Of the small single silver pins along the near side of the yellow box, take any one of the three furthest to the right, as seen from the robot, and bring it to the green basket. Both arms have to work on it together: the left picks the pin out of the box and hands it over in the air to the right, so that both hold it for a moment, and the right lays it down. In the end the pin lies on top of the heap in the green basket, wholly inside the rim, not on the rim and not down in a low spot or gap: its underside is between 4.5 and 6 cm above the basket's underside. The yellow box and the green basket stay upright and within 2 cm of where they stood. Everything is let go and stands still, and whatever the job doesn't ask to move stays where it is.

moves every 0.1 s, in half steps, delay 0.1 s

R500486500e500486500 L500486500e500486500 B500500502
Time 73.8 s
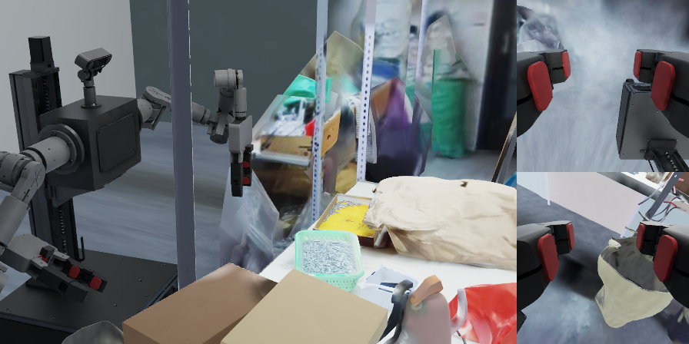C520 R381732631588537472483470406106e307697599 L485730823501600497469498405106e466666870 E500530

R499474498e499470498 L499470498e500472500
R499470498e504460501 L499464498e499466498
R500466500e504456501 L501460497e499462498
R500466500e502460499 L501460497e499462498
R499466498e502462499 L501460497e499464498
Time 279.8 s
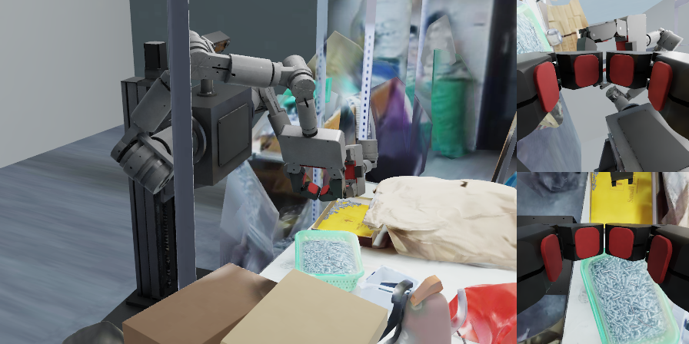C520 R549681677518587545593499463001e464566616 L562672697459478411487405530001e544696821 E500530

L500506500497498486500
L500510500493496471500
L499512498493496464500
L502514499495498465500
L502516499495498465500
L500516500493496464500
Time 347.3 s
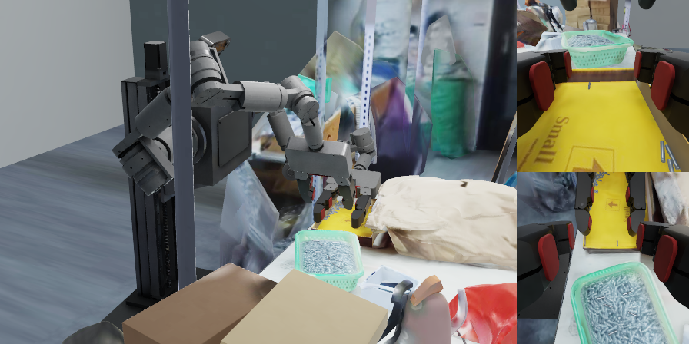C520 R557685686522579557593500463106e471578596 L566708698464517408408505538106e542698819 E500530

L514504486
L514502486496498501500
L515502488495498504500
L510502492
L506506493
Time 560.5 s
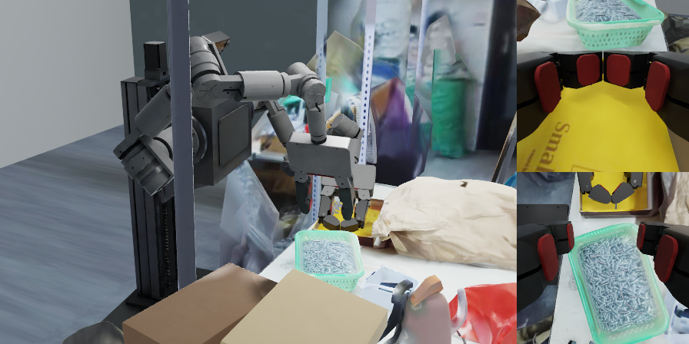C520 R553685667516589542593500464106e471575599 L568715691477546414404503528001e547692828 E500530

L503480514493506503499
L504484516493506503499
L505482519491506504499
L508482521489506504499
L506482521489506504499
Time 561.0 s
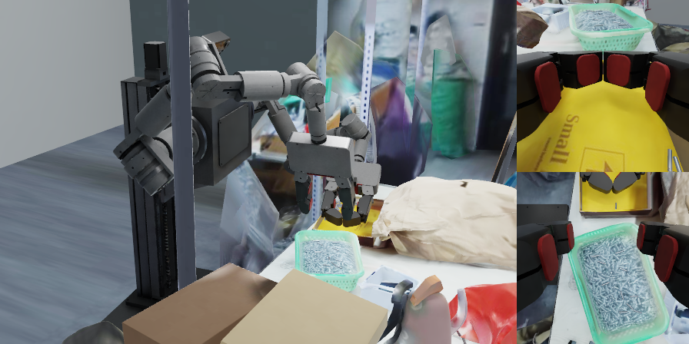C520 R553685667516589542593500464106e471575599 L570710695471538412406503533001e548691829 E500530

L504488516493504503499
L502494506
hold
hold
hold
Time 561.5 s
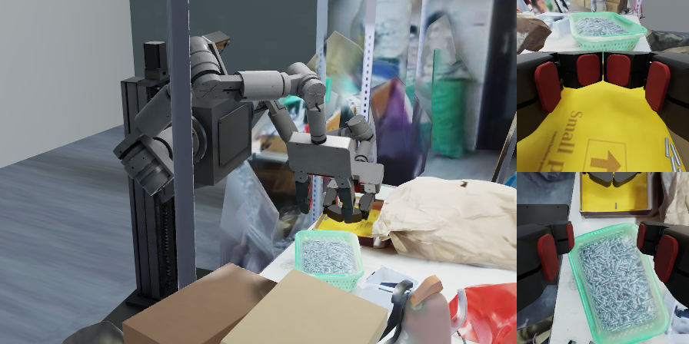C520 R553685667516589542593500464106e471575599 L570709697469535412406503534001e548691829 E500530

hold
L503492501495500504499
L506488504488500507499
L505490502484500508540
L506492498484500508540
L506498493485500506540
L507502489484498504540
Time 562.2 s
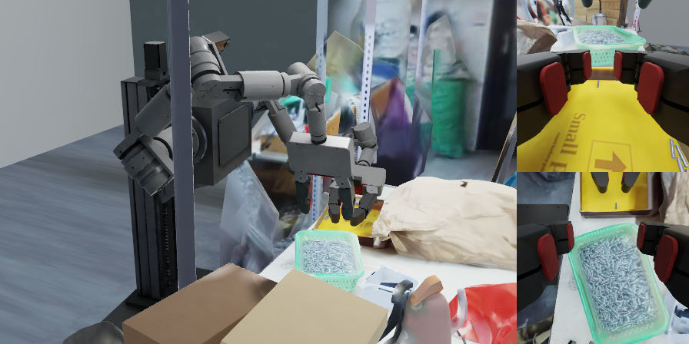C520 R553685667516589542593500464106e471575599 L573707697468522408406503534029e547692827 E500530

L503508486486500503540
L501512487490500502535
L500510489494500500540
L500510494496500500514
L499510496
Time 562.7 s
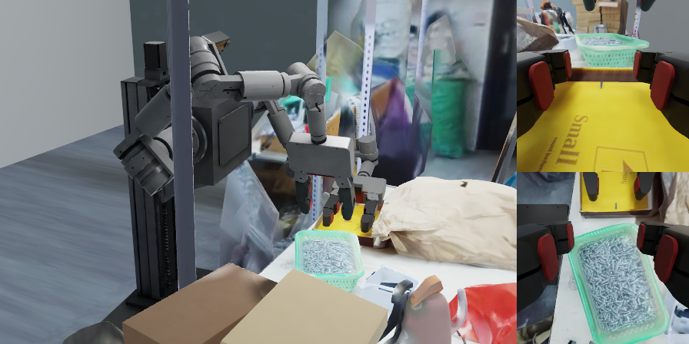C520 R553685667516589542593500464106e471575599 L573710695468514406406504533106e545694824 E500530

L499510498499500498500
L499510498
L499508498
L499508498
L499508498
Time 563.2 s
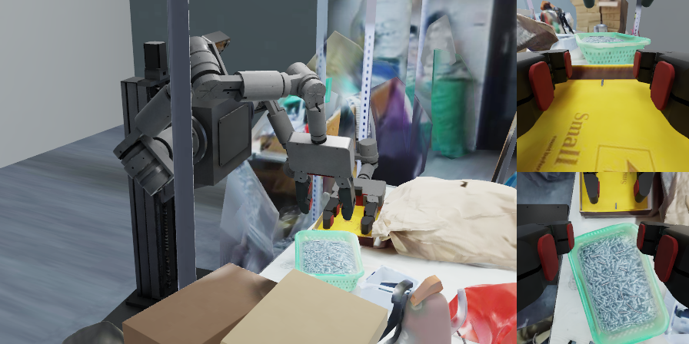C520 R553685667516589542593500464106e471575599 L573712694468514406406505533106e545695823 E500530

L499508498
L499506498
L499506498
L499506498
L499506498
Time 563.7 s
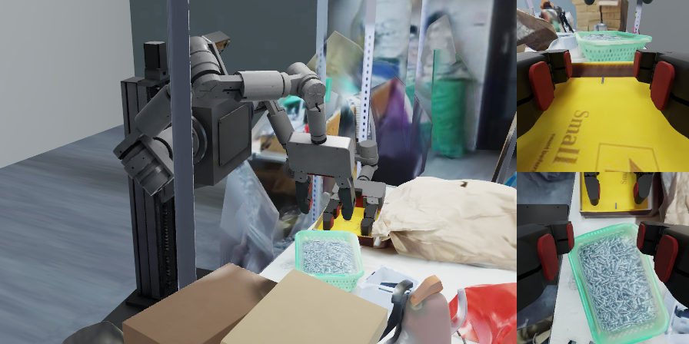C520 R553685667516589542593500464106e471575599 L573713694468514406406506533106e545695823 E500530

L499506498
L500506500
hold
L499504498
L499504498
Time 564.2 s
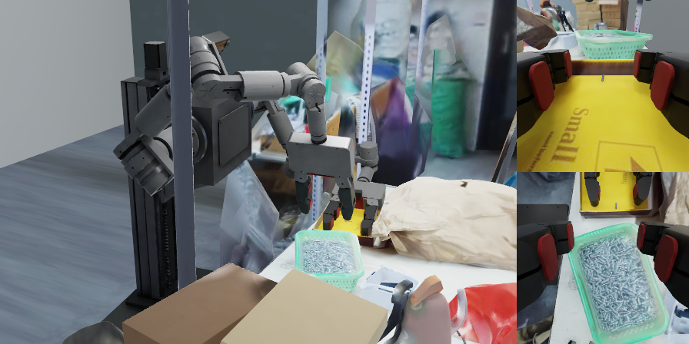C520 R553685667516589542593500464106e471575599 L573714693468514406406506533106e544695822 E500530

L500504500
L500506500
L499506498
L499504498
hold
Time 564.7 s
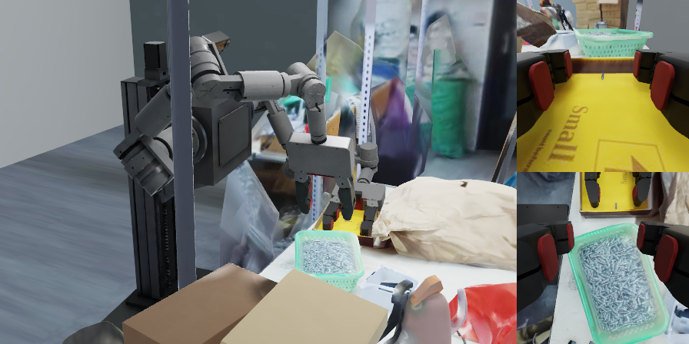C520 R553685667516589542593500464106e471575599 L572715693468514406406505533106e544695822 E500530

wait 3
L500502500497500499500
L500504500
L499504498
hold
hold
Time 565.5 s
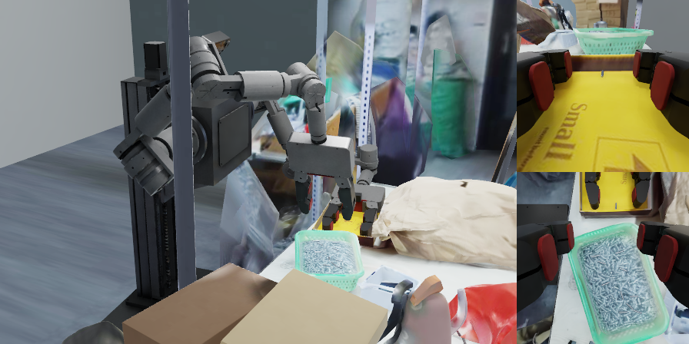C520 R553685667516589542593500464106e471575599 L572716693468513406406506533106e544695821 E500530

hold
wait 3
L500504500500500500460
L500506500500500500460
L500506500500500500460
L500506500500500500460
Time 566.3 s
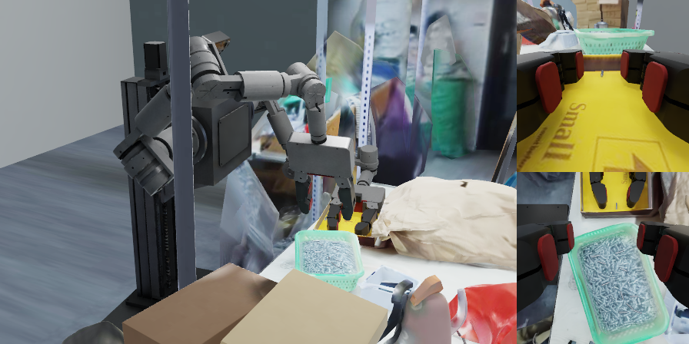C520 R553685667516589542593500464106e471575599 L572717693468512406406506533009e544695821 E500530

L500506500500500500496
L502504499500500500480
L500504500
hold
hold
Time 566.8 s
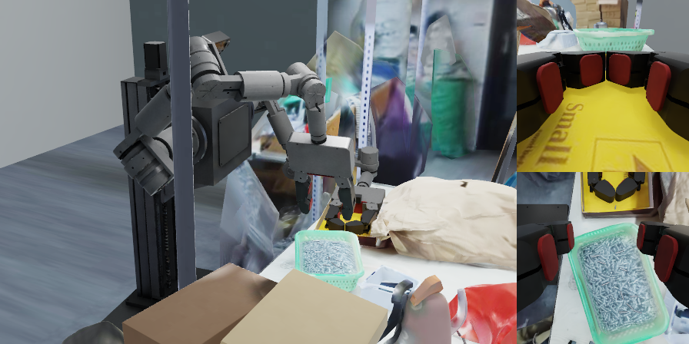C520 R553685667516589542593500464106e471575599 L572717692468512406406506533001e544695821 E500530

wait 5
L500494500
L500488500
L499480503
L499476503
L495484498506502498499
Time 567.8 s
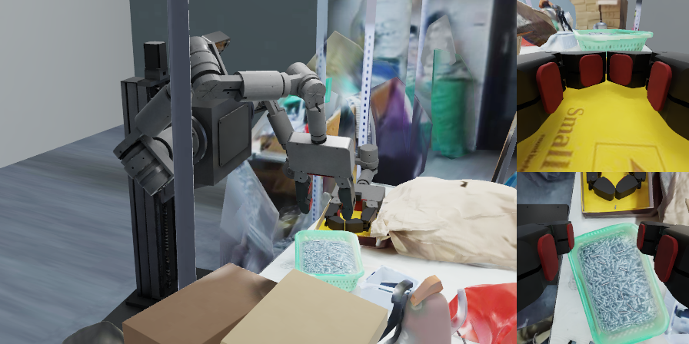C520 R553685667516589542593500464106e471575599 L572714693467513406406506534001e545695821 E500530

L493494494512504498499
L493500494512502498499
L496500495511502496499
L493500494511502496499
L493500494510502498499
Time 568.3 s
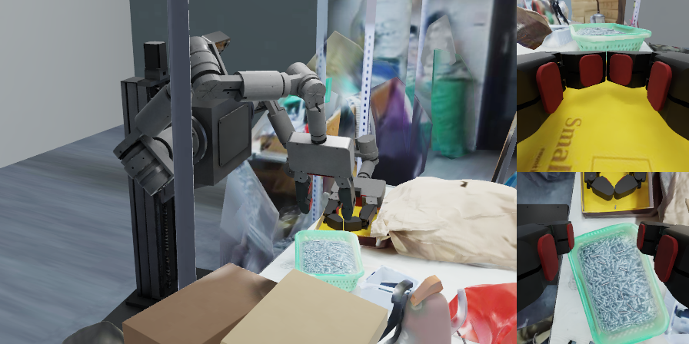C520 R553685667516589542593500464106e471575599 L570714692466523409407505536001e546693823 E500530

L496498495508502499499
L497500497507502497499
L496498495507502497499
L496498495508502499499
L497498497506502498499
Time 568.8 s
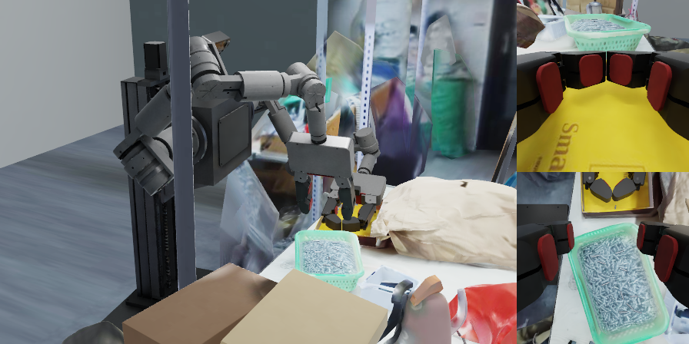C520 R553685667516589542593500464106e471575599 L569714691464530412408503538001e549691822 E500530

L497498497506502498499
hold
L499500498
L499502498
L499504498
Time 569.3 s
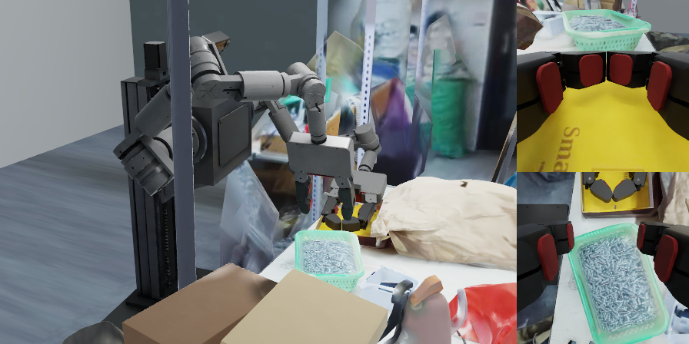C520 R553685667516589542593500464106e471575599 L569714690464533413408504539001e551690822 E500530

L499504496
L497504497
L497502499
L499502498
hold
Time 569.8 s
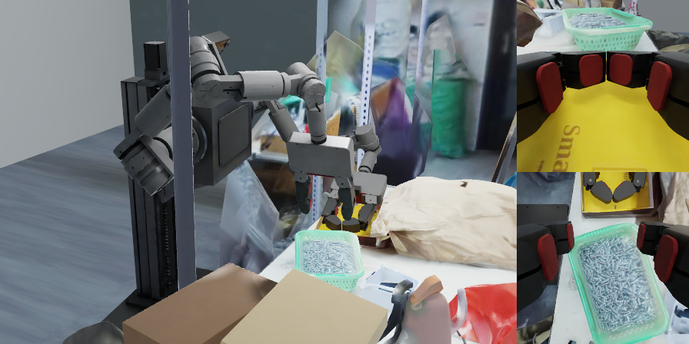C520 R553685667516589542593500464106e471575599 L569715690464533413408504539001e551690822 E500530

hold
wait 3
L496500495504498511499
L492500490510496520499
L495506493508498514499
L499508498501502504499
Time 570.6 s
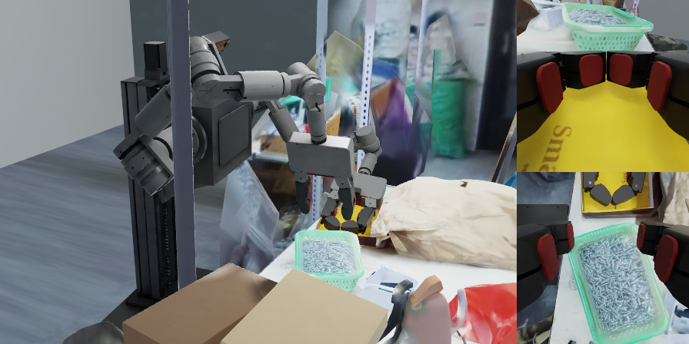C520 R553685667516589542593500464106e471575599 L568716689463534414408493537001e551690821 E500530

L500508500
L500506500
L501506502
L500504500
L501502502500498500499
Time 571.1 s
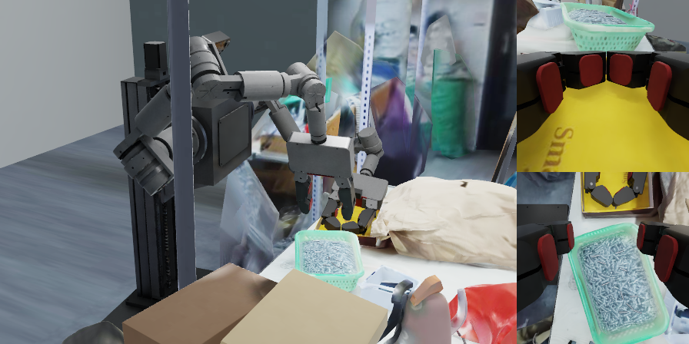C520 R553685667516589542593500464106e471575599 L568717688462533414408494538001e551690820 E500530

L501502504500494500499
L500502504500490500499
L501504508500488500499
L502504510500488500499
L502504510501486502499
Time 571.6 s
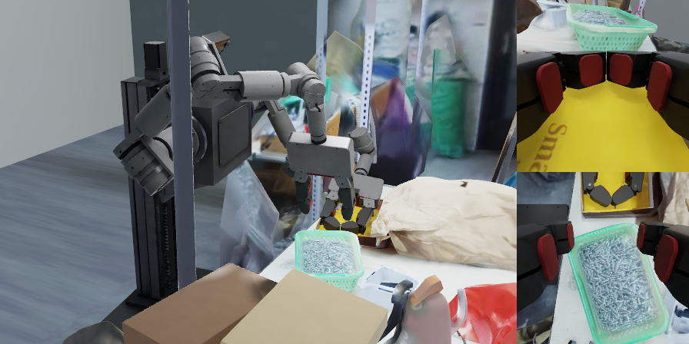C520 R553685666516589542593500464106e471575599 L568717689469533411405495531001e545694825 E500530

L502504510503486501499
L502504510502488499499
L503504507500490500499
L500504506500492500499
L501500504
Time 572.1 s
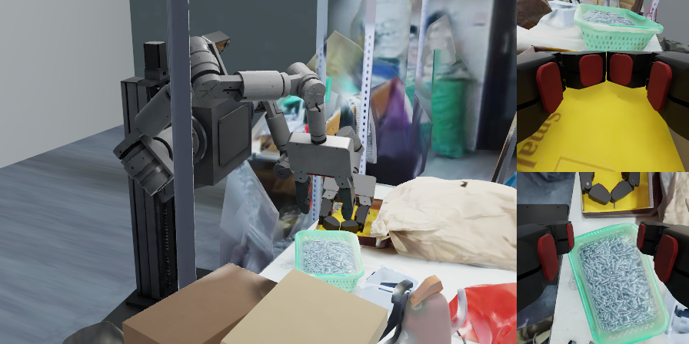C520 R553685666516589542593500464106e471575599 L568717691478533408402494521001e538698830 E500530

L501498502
L500490500
L500486500
L504482505
L508478510500504500499
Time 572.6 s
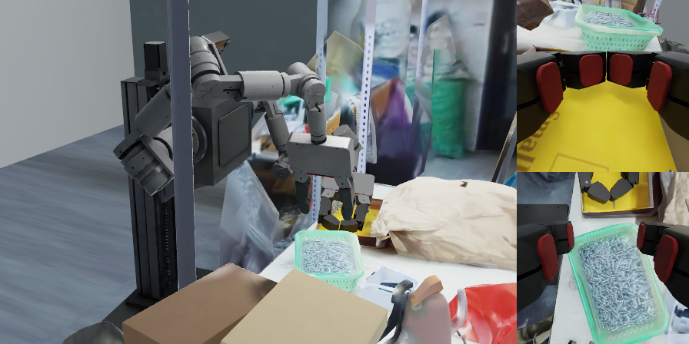C520 R553685667516589542593500464106e471575599 L568715692479534408402494521001e538698831 E500530

L509478512
L509478514495506498499
L511480517490506497499
L511480519488506496499
L510480520488506496499
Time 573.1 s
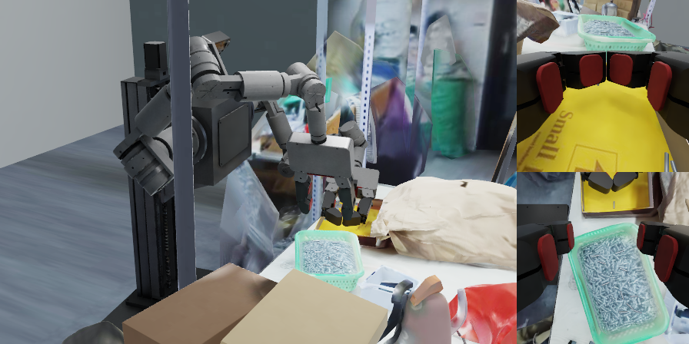C520 R553685667516589542593500464106e471575599 L571710695475530408403496525001e541695831 E500530

L506482517490506495499
L504490509495504498499
L501496502
hold
hold
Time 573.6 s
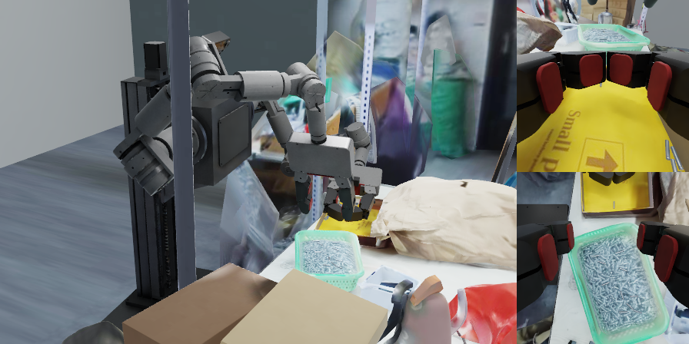C520 R553685667516589542593500464106e471575599 L572708698473525407404500528001e543694831 E500530

hold
L499498498496502500540
L497498497494506500540
L496496495492508501540
L498496494489508500540
L498500494490506502540
L500500494490506502534
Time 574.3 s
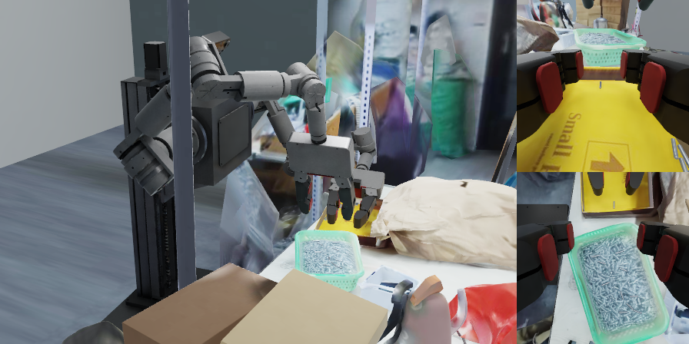C520 R553685667516589542593500464106e471575599 L572708697467519407406502533080e545693827 E500530

L500506494491506499538
L499508492491504499514
L498510494494502500500
L498510494
L499506496497500499500
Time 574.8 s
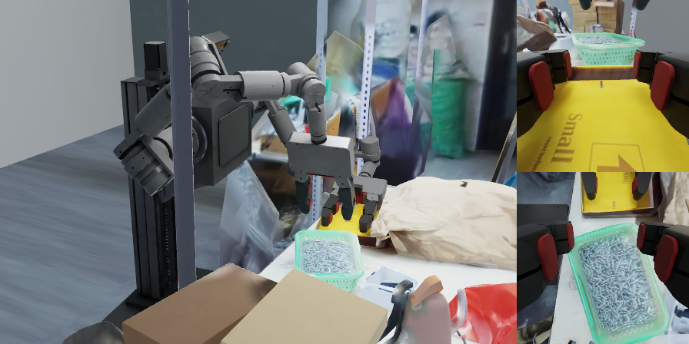C520 R553685667516589542593500464106e471575599 L572711696465514407407504536106e547693823 E500530

L499506498
L497508499
L499508498497500499500
L499508498
L499508496
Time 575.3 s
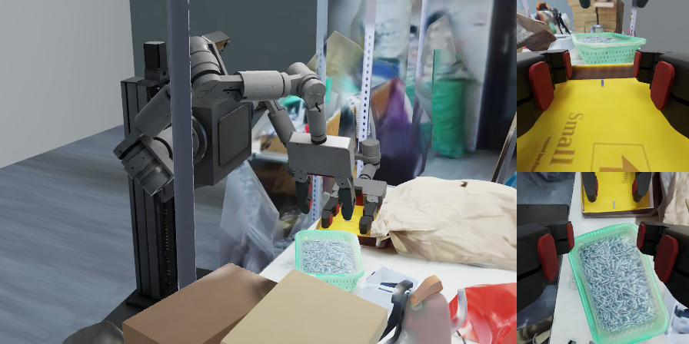C520 R553685667516589542593500464106e471575599 L572712695465513407407506536106e546693822 E500530

L499506496
L497506499
L497506499
L499506498
L499504498
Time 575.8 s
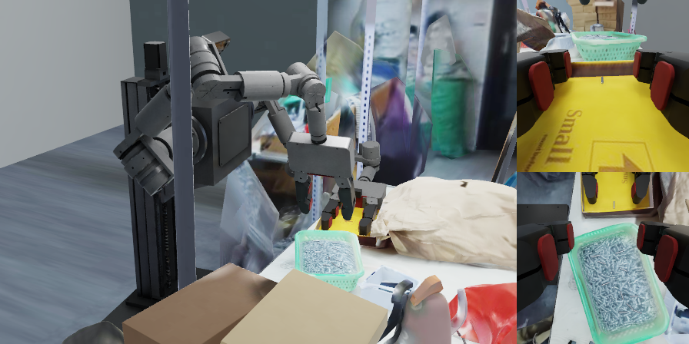C520 R553685667516589542593500464106e471575599 L571713695465513407407505536106e546694822 E500530

L499504498
hold
L500502500
L499504498
L499504498
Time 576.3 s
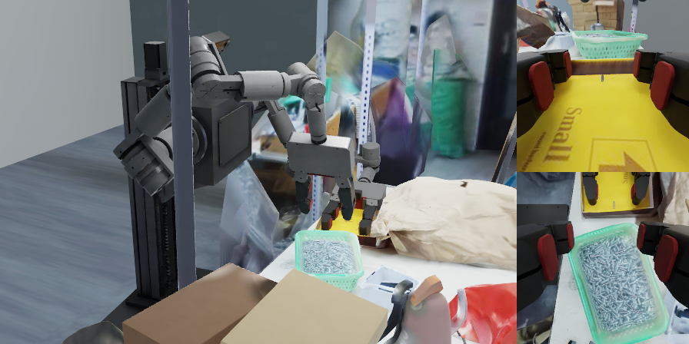C520 R553685667516589542593500464106e471575599 L571714695465513407407505536106e546694822 E500530

L499504498
L500504500
hold
L499502498
L499504498
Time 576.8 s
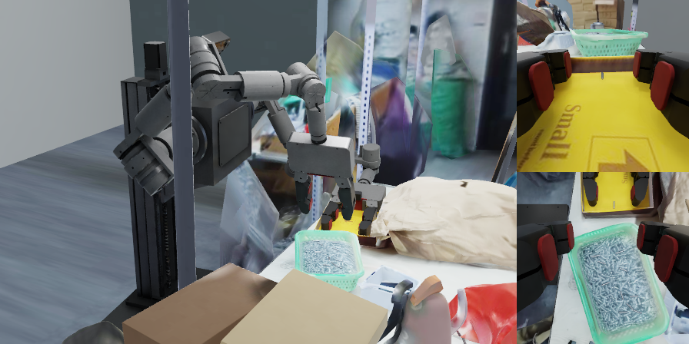C520 R553685667516589542593500464106e471575599 L571715695465513407407505536106e546694821 E500530

hold
hold
hold
hold
hold
hold
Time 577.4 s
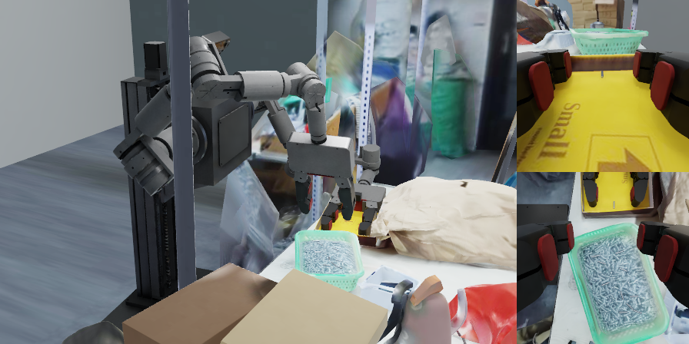C520 R553685667516589542593500464106e471575599 L571716694465513407407505536106e546694821 E500530

hold
L499500498
L499500496
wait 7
L500504500500500500460
L500508500500500500460
L499508498500500500460
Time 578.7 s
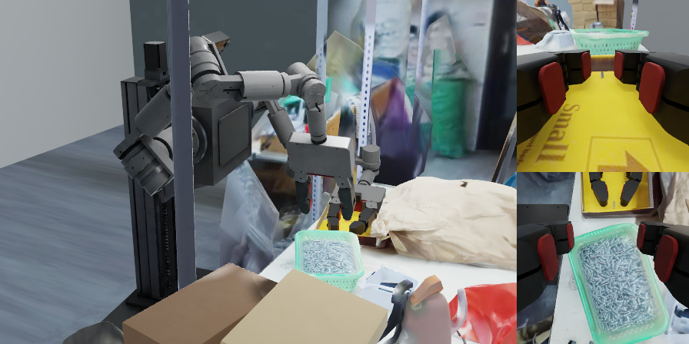C520 R553685667516589542593500464106e471575599 L571716694465512407407505536070e546694821 E500530

L499506498500500500460
L500506500500500500496
L501504502500500500481
L501502502
hold
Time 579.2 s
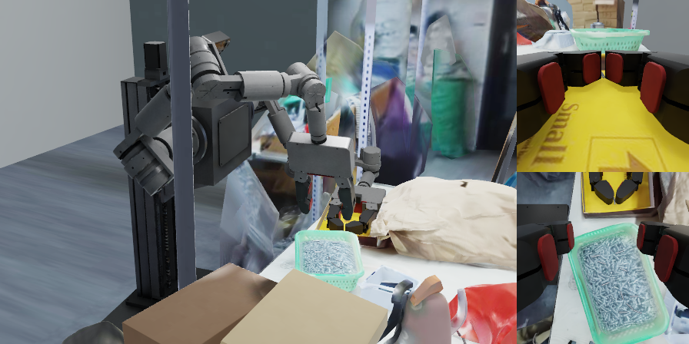C520 R553685667516589542593500464106e471575599 L571717693465512407407506536002e546694820 E500530

hold
hold
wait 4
L500496500
L499494498
L500484500502500499499
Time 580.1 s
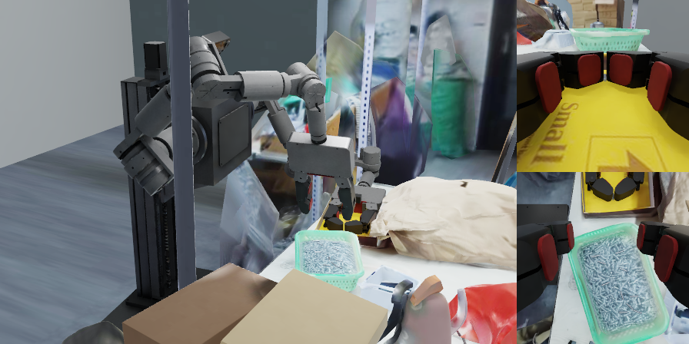C520 R553685667516589542593500464106e471575599 L571717693465512407407506536002e546694821 E500530

L499474503504500499499
L500470504504500500499
L500472504504500500499
L499472503506500498499
L501476502
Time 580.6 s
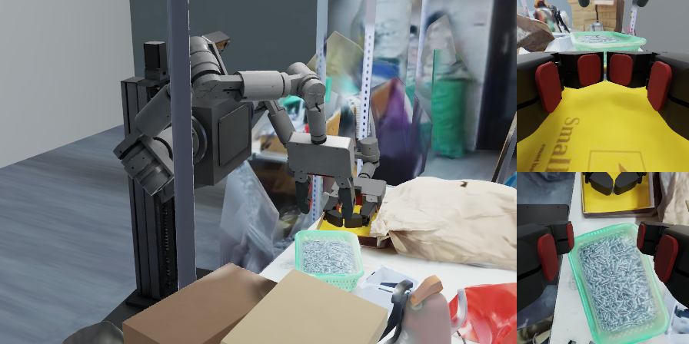C520 R553685667516589542593500464106e471575599 L571709694465516408407505536002e547693824 E500530

L498478505514498497499
L492476507523498493499
L492478507519500493499
L495484508522500492499
L493486509530500489499
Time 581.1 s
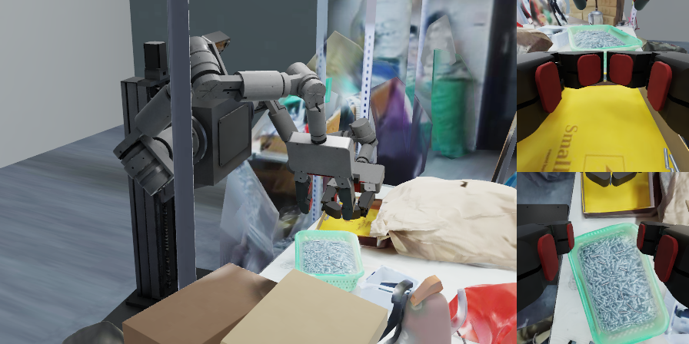C520 R553685667516589542593500464106e471575599 L569705696467533412407502536002e551688828 E500530

L490490508531500486499
L493494509531500486499
L491498510533498485499
L492500507533498485499
L489500506532498488499
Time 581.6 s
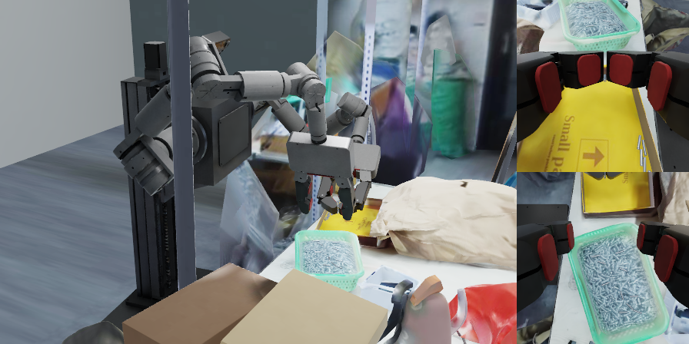C520 R553685667516589542593500464106e471575599 L566704699473561425407503536002e562675825 E500530

L489500506532496488499
L484500508532496488499
L480502510532496488499
L478504510524498491499
L480506510518498491499
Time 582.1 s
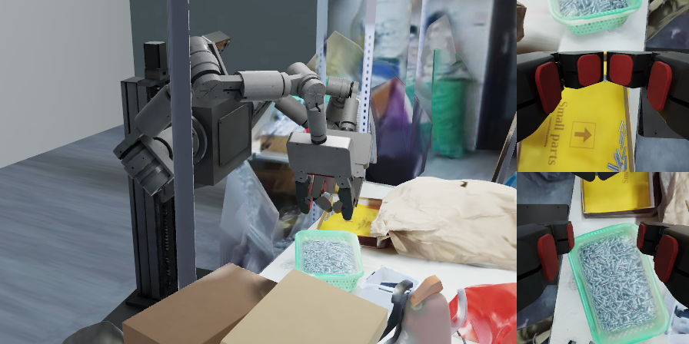C520 R553685667516589542593500464106e471575599 L561704700481581444406502535002e572660815 E500530

L481506507515498494499
L481506507513500495499
L483504506509500496499
L487506505507498497499
L491508504
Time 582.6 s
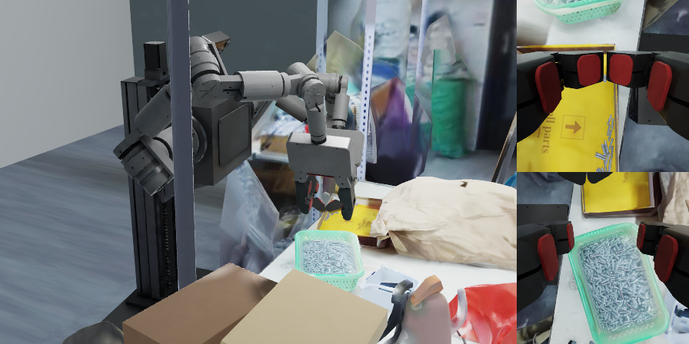C520 R553685666516589542593500464106e471575599 L557706703485587453406501533002e574654808 E500530

L491510504504500499499
L493510505
L493508505
L493506503502498499499e495510487
L492506501e496508484
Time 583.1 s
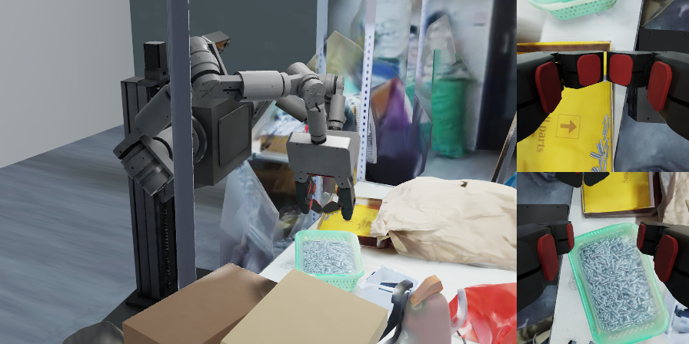C520 R553685666516589542593500464106e471575599 L555708704487588455405502533002e574654806 E500530

L494506500502500499499
L496504501
L496504501502500499499
L496504501
L496504501
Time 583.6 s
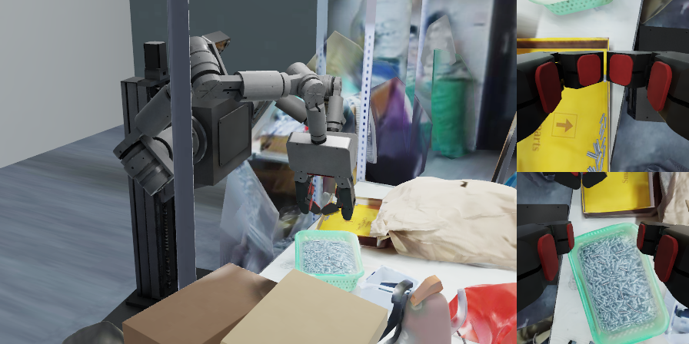C520 R553685666516589542593500464106e471575599 L554709704487589456405502533002e573655805 E500530

L496504501502500499499
L496502501
L496502501
L496504501
L496504501503498501499
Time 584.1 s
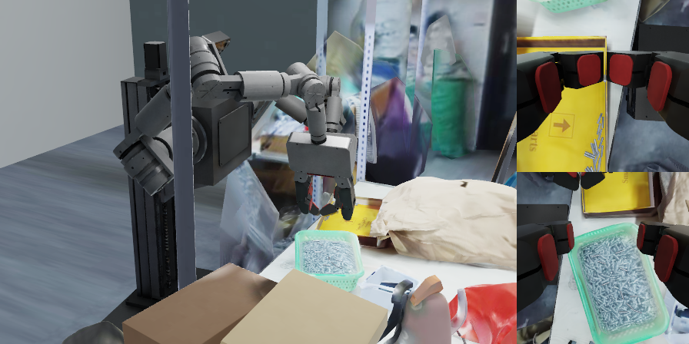C520 R553685666516589542593500464106e471575599 L553710704487589457406502533002e573656804 E500530

L496502501e497506486
L496502501e495508487
L498502501
L496504501502500499499
hold
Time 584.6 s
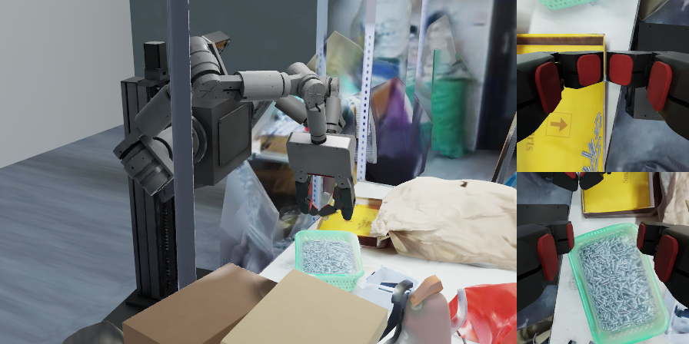C520 R553685667516589542593500464106e471575599 L552711705487590458405501532002e573657802 E500530

hold
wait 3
L502502499
L502504499
L502504499
L502504499
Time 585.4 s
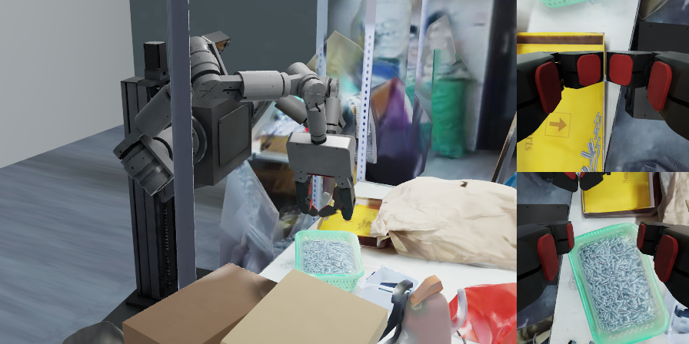C520 R553685667516589542593500464106e471575599 L552712705488590459405502532002e573657802 E500530

L504504499
L502504499
L500504500
L500506500
L500506500
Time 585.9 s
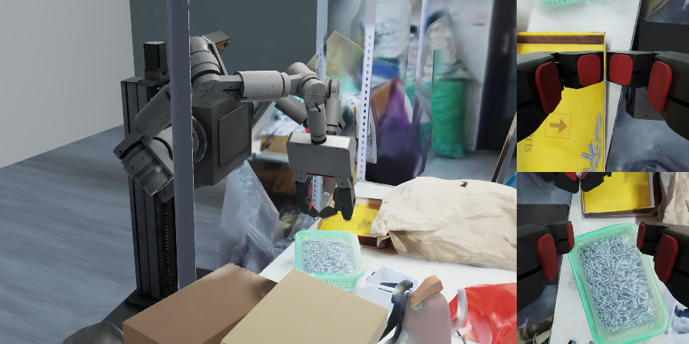C520 R553685667516589542593500464106e471575599 L552713705487590459405501532002e572658802 E500530

hold
L501502497
L501504497
L500504500
hold
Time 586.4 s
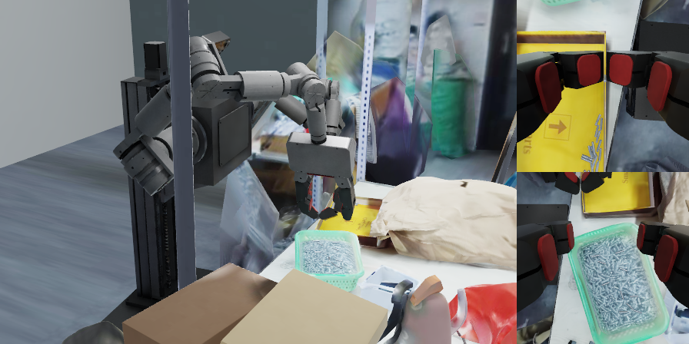C520 R553685667516589542593500464106e471575599 L552714705487590459405502532002e572658802 E500530

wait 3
L500502500
L500504500
hold
L501504502
L501504502
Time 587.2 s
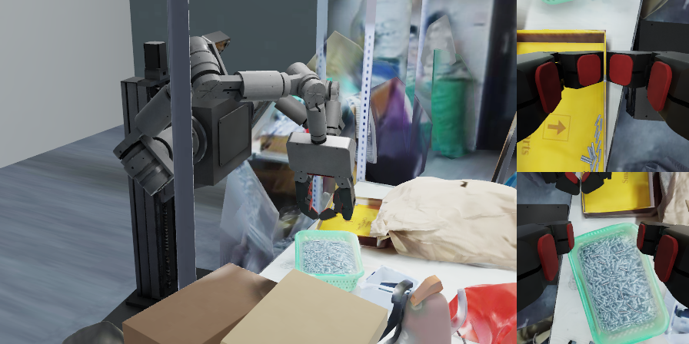C520 R553685667516589542593500464106e471575599 L553714705487590459405502532002e572659803 E500530

L501504502
L501504502
hold
hold
hold
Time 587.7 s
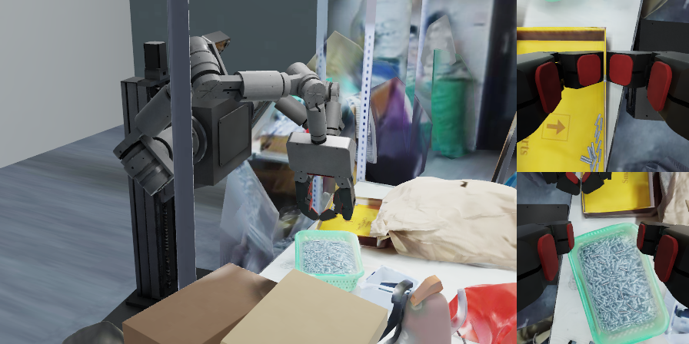C520 R553685667516589542593500464106e471575599 L553715705487590459405502532002e572660803 E500530

hold
L500502500
L501504502
hold
L499502503
L499504503
L501504502
hold
